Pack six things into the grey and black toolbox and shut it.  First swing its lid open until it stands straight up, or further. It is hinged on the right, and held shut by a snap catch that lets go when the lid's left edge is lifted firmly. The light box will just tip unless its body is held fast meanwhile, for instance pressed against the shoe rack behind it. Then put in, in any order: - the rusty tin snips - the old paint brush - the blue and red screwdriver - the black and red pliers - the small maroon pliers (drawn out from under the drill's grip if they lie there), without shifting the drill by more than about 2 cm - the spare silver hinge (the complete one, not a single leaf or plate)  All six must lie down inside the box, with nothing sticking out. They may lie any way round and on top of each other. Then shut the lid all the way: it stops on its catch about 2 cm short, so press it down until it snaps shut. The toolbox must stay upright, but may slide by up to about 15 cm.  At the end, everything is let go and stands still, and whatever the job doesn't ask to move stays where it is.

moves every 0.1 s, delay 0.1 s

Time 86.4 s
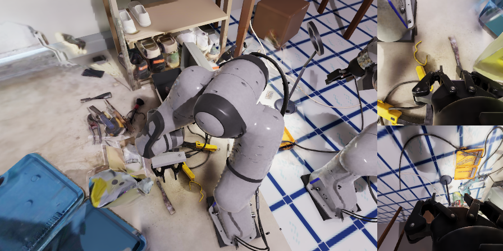C554 R655676434493593536402499482089e710640304 L480753356511589456403501476053e525597343

L494507495497506499530
L493506495497505499521
L492506495497506499512
L491506495497506499500
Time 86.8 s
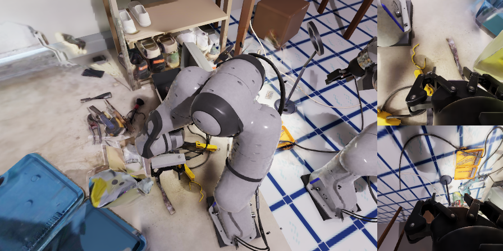C554 R655676434493593536402499482089e710640304 L480755355510588454402501481085e524598344

L490506496497506499500
L490507496497506499500
L490507496497506499500
L490506496497506499500
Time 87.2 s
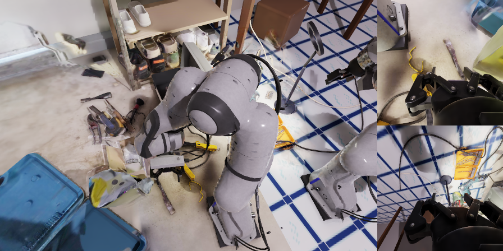C554 R655676434493593536402499482089e710640304 L479756353507587451401501487088e522599346

L490507496497506499500
L490507496497506499500
L491507496497505499500
L492508496498503499500
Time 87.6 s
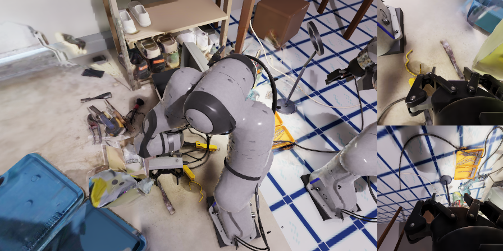C554 R655676434493593536402499482089e710640304 L477758351505585448400501493088e520600347

L492508497
L493508497
L493508498
L494508499
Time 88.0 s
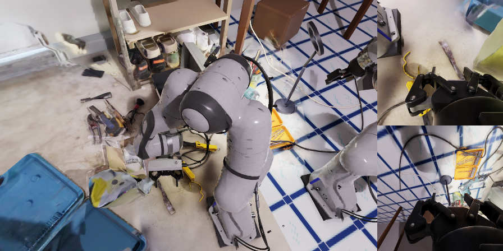C554 R655676434493593536402499482089e710640304 L477760350504585447400502495088e518601348

L494508500
L494507501
L494507501
L494506501
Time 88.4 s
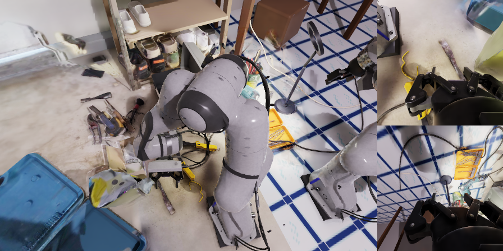C554 R655676434493593536402499482089e710640304 L477762349505585447400502495088e516602349

L494506501
L494506501
L494505501
L494505501
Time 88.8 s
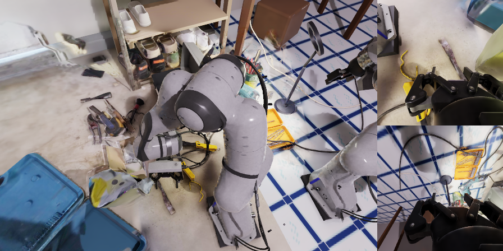C554 R655676434493593536402499482089e710640304 L477763349505585447400502495088e515602350

L494505501
L494506501
L494506501
L495507501
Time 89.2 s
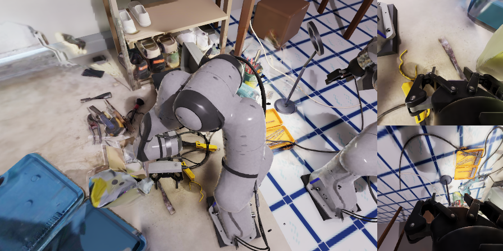C554 R655676434493593536402499482089e710640304 L477764349505585447400502495088e514603351

L495507501
L495507501
L500500500
hold
